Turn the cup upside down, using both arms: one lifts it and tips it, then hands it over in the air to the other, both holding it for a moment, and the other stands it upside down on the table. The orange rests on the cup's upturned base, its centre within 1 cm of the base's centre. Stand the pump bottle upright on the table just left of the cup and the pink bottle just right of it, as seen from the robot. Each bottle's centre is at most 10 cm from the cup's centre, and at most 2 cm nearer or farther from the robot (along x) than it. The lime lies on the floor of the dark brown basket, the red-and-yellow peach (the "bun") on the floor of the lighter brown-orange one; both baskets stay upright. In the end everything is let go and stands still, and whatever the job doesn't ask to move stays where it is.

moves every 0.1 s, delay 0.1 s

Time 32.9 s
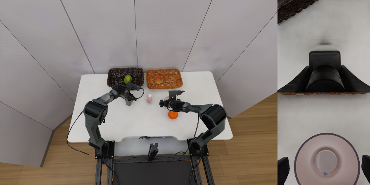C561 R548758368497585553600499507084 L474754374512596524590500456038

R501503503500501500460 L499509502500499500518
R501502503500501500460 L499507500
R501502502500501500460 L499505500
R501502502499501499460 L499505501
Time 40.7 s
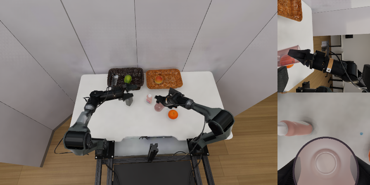C561 R531739359472592529587537466067 L489694355591527531528404501098

R478464503484516529490 L503497495
R478464504484516530490 L503497495
R478463505483516530490 L503498496
R478462505483515530490 L502498497
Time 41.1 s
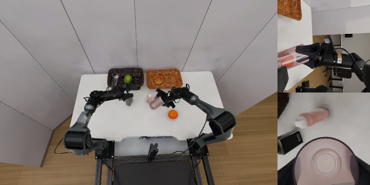C561 R526730358453586519568549445067 L489694355592526530527404501098

R478461505484515531490 L501499498
R479461505484515531490
R479461506484514531490
R479461505484514531490
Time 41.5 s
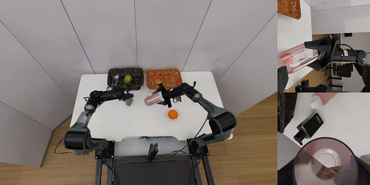C561 R519718360427568513536553423067 L489694354592526530527404501098

R480462504483514531490
R481463504483514532490
R482462504483514532490
R485466505486512527490
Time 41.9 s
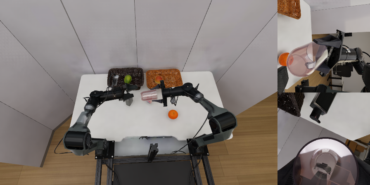C561 R513708360411544514507542409067 L489694354592526530527404501098

R488470505489510523490
R492477505493508517490
R494481504496506513490
R496485502498503509490
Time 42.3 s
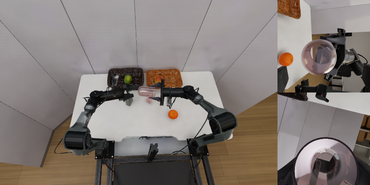C561 R510703361406528519490531405067 L490694354592526529527404501098

R497488502499502506490
R498490502500502504490
R499492501500501504490
R499492501501501503490
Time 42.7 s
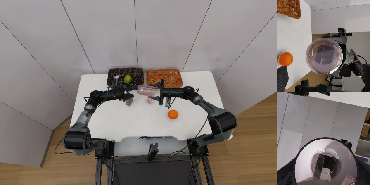C561 R510701361405525520488529405067 L490694354592526529527404501098

R500493502501501503490
R500493502
R500493502
R500493502
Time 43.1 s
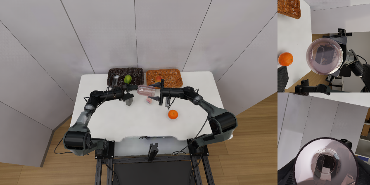C561 R510701361405525520488529405067 L490694354592526529527404501098

R500493502
R500494501
R500495501
R500497501
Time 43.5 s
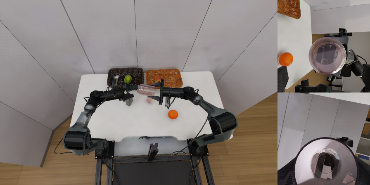C561 R510700362405523520487529405067 L490694354592526529527404501098

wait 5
L511502504
L522503507
L529506512
L530509518
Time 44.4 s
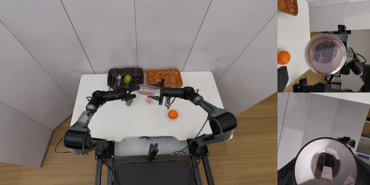C561 R509700361405523520487529405067 L496694354593525527526403501098

L524509518501497501500
L519508516501497501500
L510506512502497501460
L504504509502498502460
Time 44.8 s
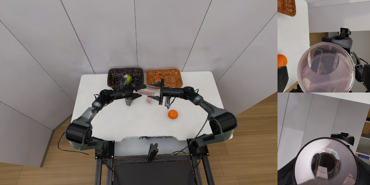C561 R509700362405523520487530405067 L503696357593525528525403502091

L500503507501498502466
L500503507501499501485
L500503507501499502485
L499503506501499502485
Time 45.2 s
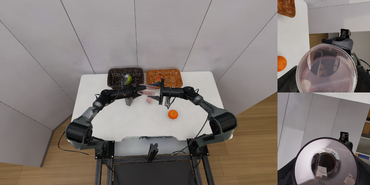C561 R510699362405523520487530405067 L503696357593525528525403501065

L499503506
L499503506
L499503506
L499503506
L499503506
L499503505
L499503504
L499503504
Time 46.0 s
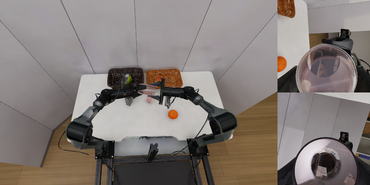C561 R510699362405523521486530406067 L504696358593525528526403501065

L498503504
L498503504
L499503504
L499503504
L498503504
L498503504
L498503504
L498503504
L498503504
L499503503
L499503503
L499502502
L499502502
L500502502
L500502502
L499502502
L499502502
R499500499500500500534 L499502502
R499500499500500500534 L499502502
R500501499500500500527 L499502501
R503501503500501500507 L501498498
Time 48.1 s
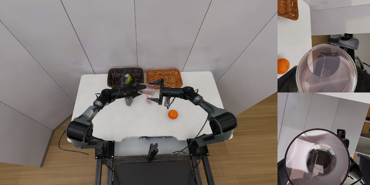C561 R509699361404522519488530405099 L503697359592527530528404501065

R504501504 L501497497
R504501504 L501497497
R504502505 L501497497
R517501502 L501497497
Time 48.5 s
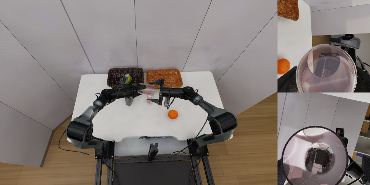C561 R509699360404522519488530405099 L503697359592527530528404501065

R529499499 L501497497
R534505496501499494500 L495498498
R532511495503496488500 L489499500501502500490
R531521494506491480500 L488507502505506505490
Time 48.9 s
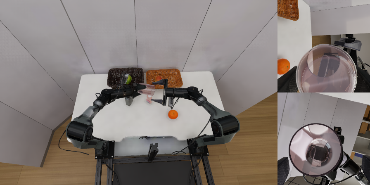C561 R516699358405526516493532406099 L502697360592527530528404501065

R531525494510488475500 L490515503508511509490
R532529495512486471500 L493526505512516515490
R532532495513485469500 L494534507514520518490
R531534495513484468500 L495538508516522521490
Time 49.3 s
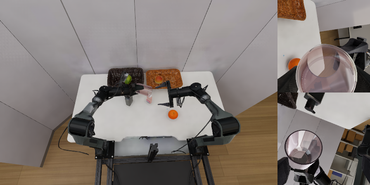C561 R524708354414551504521542412099 L498705362591537521540410485065

R530535496513484468500 L496540509517523522490
R528536496513484468500 L496540509518523522490
R527537497513484468500 L496541509518523522490
R527537498513484468500 L497541509517523522490
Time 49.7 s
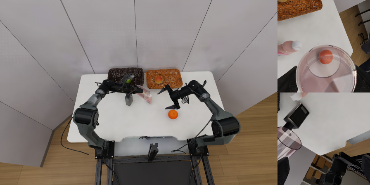C561 R532719349437578496555541427099 L495719367582557508554428457065

R527537500514484469500 L498541508517524522490
R527536502515484469500 L498541509517523523490
R527537502515484469500 L497541511518522523490
R528538500515484469500 L497541513518522523490
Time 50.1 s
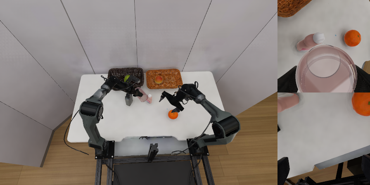C561 R539730345468595499581526448099 L493733370566575499554452431065

R528538500515484469500 L497541515519522522490
R527537500515483469500 L497540514518520521490
R526536500514483469500 L497538513518519520490
R521529502512486475500 L498530510514515516490
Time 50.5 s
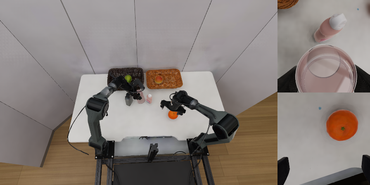C561 R548742342503599510595500469099 L491747374546589500542479412065

R516522503510490481500 L499522508511512512490
R510515504508493488500 L500514506507506507490
R507512504505495492500 L501509505505503503490
R504509504504497495500 L502505503503501501490
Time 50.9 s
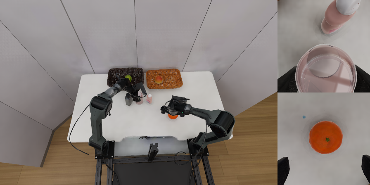C561 R552747341520596520597485479099 L490753376536593503534490406065

R503507503503498497500 L502504502
R502506503 L501503500
R502505503 L501502500
R501505504 L501502500
